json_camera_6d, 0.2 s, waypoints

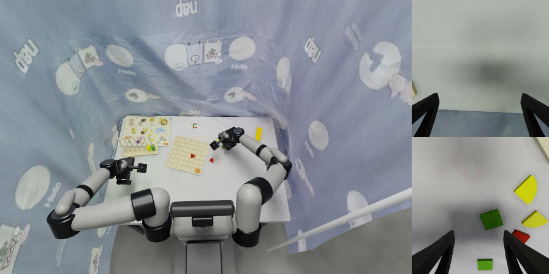R 122 53 1372, -1 50 87, -52 -75 42, 53. L -390 196 1171, 2 49 87, 1 87 -49, 89. Camera 1250, 0 -51 -86
{"right": {"position": [0.122, 0.053, 1.372], "rotation": [-0.854, 0.447, -0.266, -0.520, -0.745, 0.418], "gripper": 0.053}, "left": {"position": [-0.390, 0.196, 1.171], "rotation": [1.000, -0.025, -0.014, 0.015, 0.871, -0.491], "gripper": 0.089}}

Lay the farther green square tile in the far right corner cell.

{"right": {"position": [0.169, 0.026, 1.393], "rotation": [-0.850, 0.450, -0.274, -0.526, -0.736, 0.425], "gripper": 0.055}, "left": {"position": [-0.390, 0.196, 1.171], "rotation": [1.000, -0.025, -0.014, 0.015, 0.871, -0.492], "gripper": 0.089}}
